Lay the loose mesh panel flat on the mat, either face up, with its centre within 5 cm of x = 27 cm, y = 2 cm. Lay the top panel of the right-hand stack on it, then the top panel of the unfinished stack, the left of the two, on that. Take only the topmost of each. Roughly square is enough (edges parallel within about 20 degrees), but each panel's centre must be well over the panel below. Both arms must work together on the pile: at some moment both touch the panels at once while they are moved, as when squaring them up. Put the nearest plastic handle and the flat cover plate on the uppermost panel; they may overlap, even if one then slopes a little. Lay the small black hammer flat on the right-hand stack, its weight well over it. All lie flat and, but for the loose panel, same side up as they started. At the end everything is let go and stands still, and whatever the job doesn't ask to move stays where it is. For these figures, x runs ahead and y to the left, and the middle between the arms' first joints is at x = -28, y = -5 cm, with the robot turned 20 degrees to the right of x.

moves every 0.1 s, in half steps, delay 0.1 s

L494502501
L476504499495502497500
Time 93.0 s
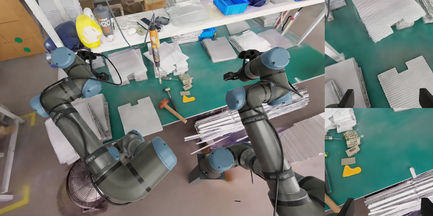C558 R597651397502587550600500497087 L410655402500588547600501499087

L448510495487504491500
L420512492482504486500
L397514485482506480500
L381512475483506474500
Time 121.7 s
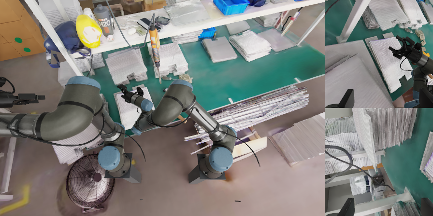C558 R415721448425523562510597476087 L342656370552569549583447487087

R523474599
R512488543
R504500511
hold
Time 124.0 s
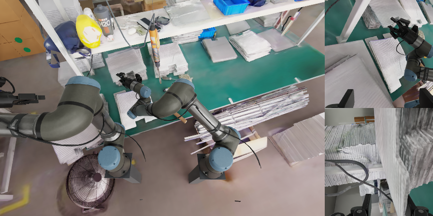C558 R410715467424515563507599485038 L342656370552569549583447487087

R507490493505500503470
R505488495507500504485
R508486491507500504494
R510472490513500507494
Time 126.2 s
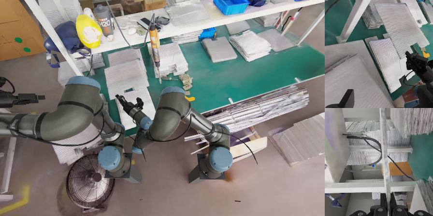C558 R420706410430502572500600497006 L342656370552569549583447487087

R569488404500506500494
R547492442
R521496476
R507498495
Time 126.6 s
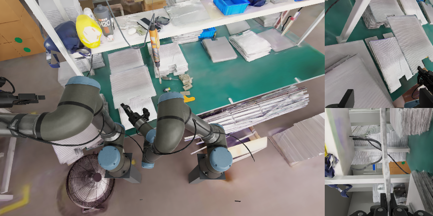C558 R431704393433501574499600497006 L342656370552569549583447487087

hold
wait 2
R494544480494500499494
R485638434481496492494
R490718392474496488494
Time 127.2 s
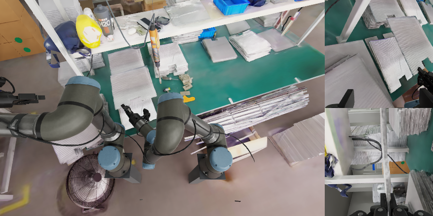C558 R431708391433504574500600495006 L342656370552569549583447487087

R502698400478496487494
R507604448489498494494
R503528486
hold
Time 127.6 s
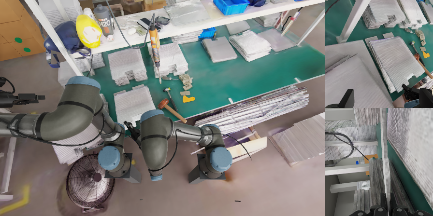C558 R430737376431516571506598484006 L342656370552569549583447487087

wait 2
R498510502
R497518504
R497526504498500500494
R497526504
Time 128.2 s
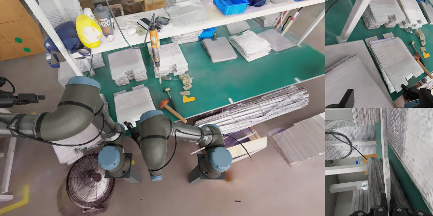C558 R430739377431516571506598483006 L342656370552569549583447487087

R498518502491500496540
R500510502485500495540
R502502500479500494540
R500500500481500494540
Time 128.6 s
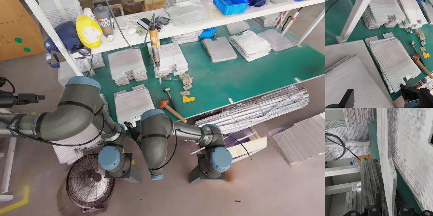C558 R430742377432524569509596475031 L342656370552569549583447487087

R500500500481500492540
R500500500483500492540
R508500491486498497532
R516500481492494500520
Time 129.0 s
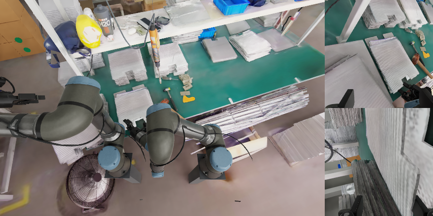C558 R430742377433533566513593466073 L342656370552569549583447487087

R521502476495492503508
R522500474495492503500
R521500476495492503500
R521502476496492501500
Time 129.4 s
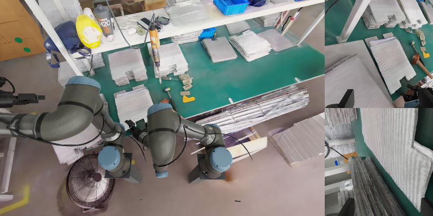C558 R434742373430535562513592463087 L342656370552569549583447487087

R531456490482492496500
R541414500469494492500
R551378512459496490500
R549382510461496490500
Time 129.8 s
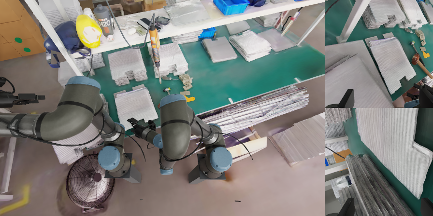C558 R440732371428545553518586452087 L342656370552569549583447487087

R531424508476498495500
R514468503490500498500
R500504500
hold
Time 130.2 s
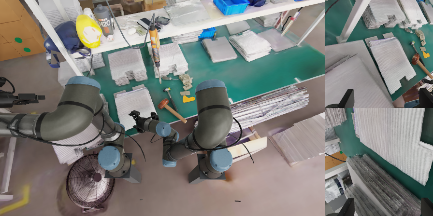C558 R445720372429554546521578441087 L342656370552569549583447487087

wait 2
R500504500
R499512504497500495500
R500522510496500489500
R503534517493500482500
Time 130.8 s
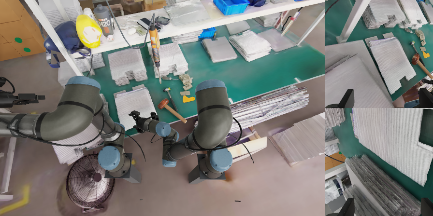C558 R445722373431557545523576440087 L342656370552569549583447487087

R508540520492500478500
R514548523489500473500
R519552526486502469500
R527556528483502466500
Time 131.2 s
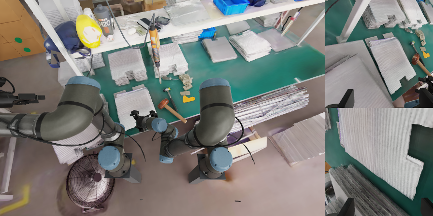C558 R447729376440568542533569436087 L342656370552569549583447487087

R535556528481504465500
R546554526479504465500
R554550523477506465500
R561544519473508464500
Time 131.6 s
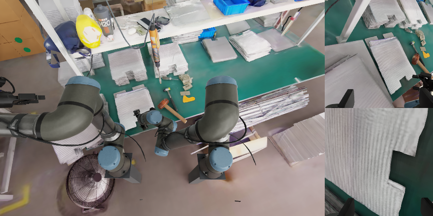C558 R454740381458585533546551427087 L342656370552569549583447487087

R567536514472508466500
R569528510472510468500
R570520506474510470500
R569512502475510472500
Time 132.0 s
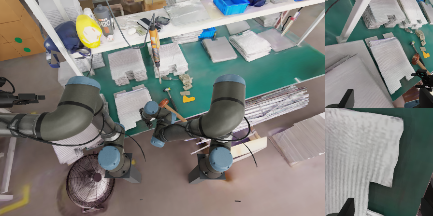C558 R468747383483597517550524417087 L342656370552569549583447487087

R564506497476508477500
R556500495478508479500
R546498495481508484500
R535496497486506489500
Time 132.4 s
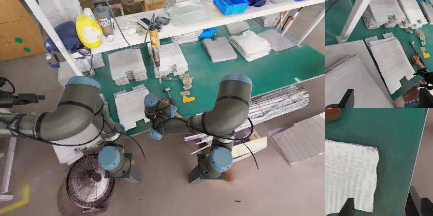C558 R477748383496600505548506412087 L342656370552569549583447487087

R523496497493504494500
R508496500
hold
hold
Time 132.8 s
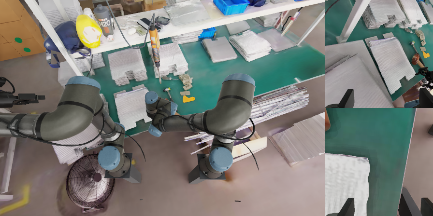C558 R481747382500600500546500411087 L342656370552569549583447487087

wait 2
L507506506500504500500
L525524517497512504500
L552552535493524507500
L579580551489534512500
L607604563487546514500
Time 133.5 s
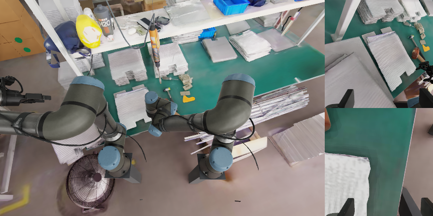C558 R481747382500600500546500411087 L348662374555572542583448480087

L632624564486554520500
L653640558485562523500
L670652545487564526500
L682658527488568528500
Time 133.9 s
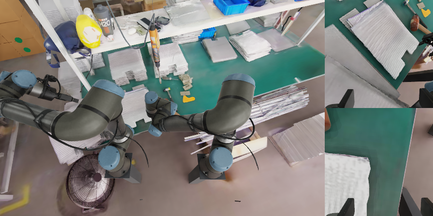C558 R481747382500600500546500411087 L377689386554583512576457452087

L687660506492570531500
L683656483495570534500
L674652460497568532500
L659642441499564533500
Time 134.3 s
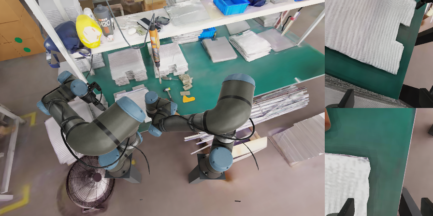C558 R481747382500600500546500411087 L411718385536593488556468423087

L639630429502560531500
L616612424507552528500
L593596423507546524500
L569576431507538518500
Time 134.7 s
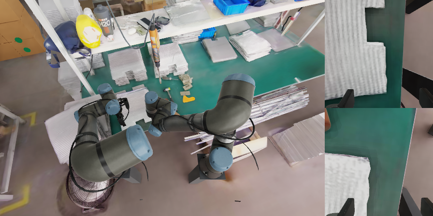C558 R481747382500600500546500411087 L431738373515597481533477408087

L548556445505528513500
L525534466502516509500
L511514486501506504500
L503504496
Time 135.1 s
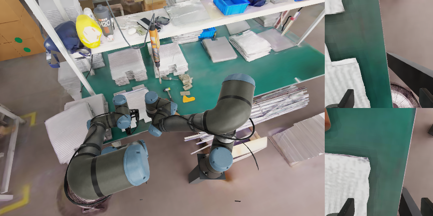C558 R481747382500600500546500411087 L440747364504598483520482404087

hold
hold
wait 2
R500508500500500500460 L502506502500500500460
R500514500500500500460 L502512502500500500460
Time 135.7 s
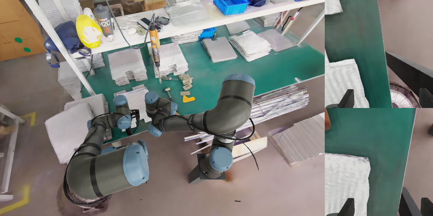C558 R481747382500600500546500411087 L440748364503598483520482404087

R498518502500500500460 L503518505500500500460
R498518502498500500460 L504518503500500500460
R498520502500500500460 L505520505500502500460
R498518502500500500460 L504518503500502500460
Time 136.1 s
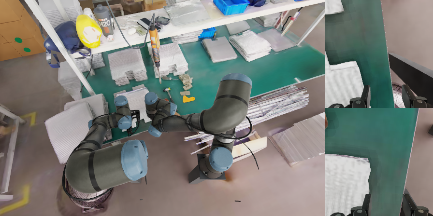C558 R481751383500600500546500411038 L440750365503598483520483404040

R498518500500500500469 L503520505500500500466
R498518500500500500485 L503518505500500500482
R498518502500500500495 L505520505500500500492
R500520502 L505518503
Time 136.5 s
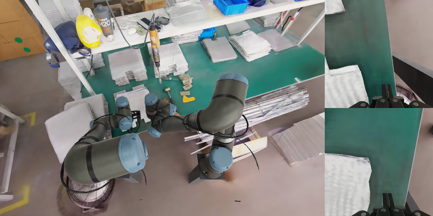C558 R480754383500600500546500411000 L441754366503599483519483403000

R498520500 L504518503
R496518501 L503518505
R496512509 L497512514
R492506521 L493506523
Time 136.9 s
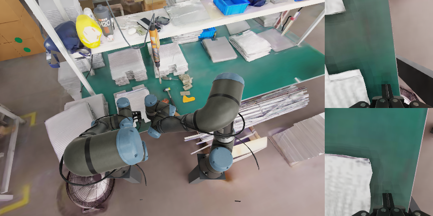C558 R480757383500600500546500411000 L441757366503599483519483403000

R492500519 L492500521
R492500517 L491498523
R492500519 L491498525
R492500517 L491498523
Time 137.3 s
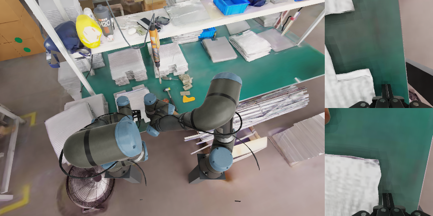C558 R478757387500600500546500411000 L440757370503598483519483403000

R494500519 L492500521
R494500521 L489500524
R494500519 L491500523
R492502517 L491500523
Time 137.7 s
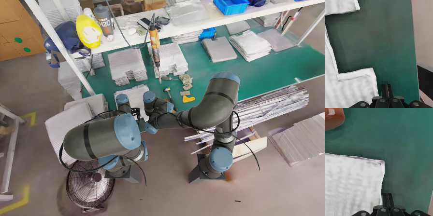C558 R477757391500600500546500411000 L439757374503598483519483403000

R492502521 L490500527
R492500519 L491500523
R492500519 L489498522
R492500521 L489498524
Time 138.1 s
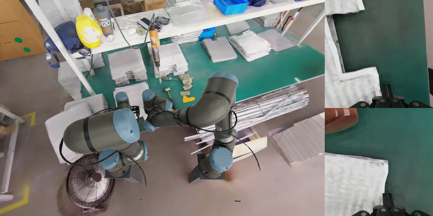C558 R476757394500600500546500411000 L437757378503598483519483403000

R492500519 L489498522
R502456502 L497456505
R504412489 L502412492
R526394485500500502540 L472394498500500500540
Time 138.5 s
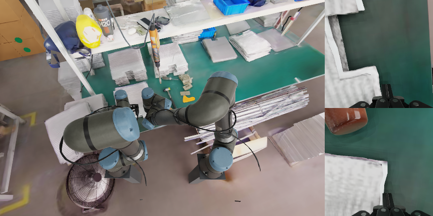C558 R475753396501600500546500411000 L436753380504598483519482404000

R544412485500500502540 L440412504500500500540
R563426482500500500540 L414424511500500500540
R563426482500500500540 L414422511502500500540
R565426483500500500528 L414422511500500500540
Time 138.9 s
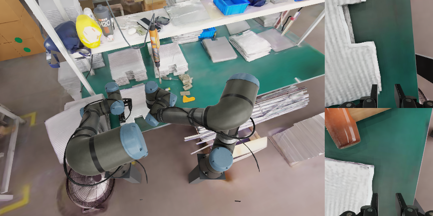C558 R483737393500600500546500411032 L426737380504598483519482404033

R564426485500500500515 L414422511500500500540
R563426482 L414422511500500500535
R563426482 L416422511502500500522
R541452488 L447450508500502502509
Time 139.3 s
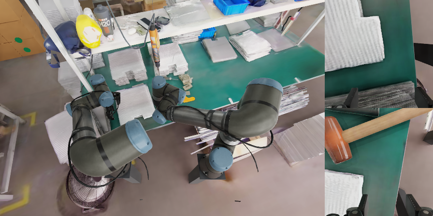C558 R495723390500600500545500411054 L410723382504598483520482404082

R519480496 L477478503
hold
hold
hold
